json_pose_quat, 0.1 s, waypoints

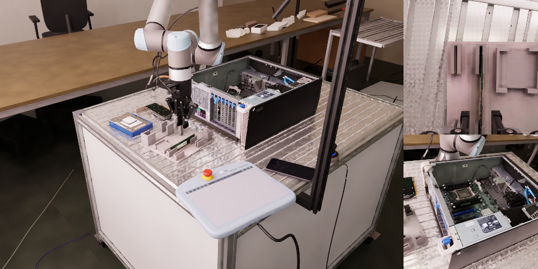R 488 -389 113, 3 0 -100, -99 -16 -3, 24. Camera 1422 -1109 746, -65 57 -50, 66 76 0
{"arm": {"position": [0.488, -0.389, 0.113], "rotation": [0.009, -0.761, 0.648, -0.011], "gripper": 0.024}}

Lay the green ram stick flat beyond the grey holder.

{"arm": {"position": [0.486, -0.387, 0.049], "rotation": [0.010, -0.758, 0.652, -0.008]}}
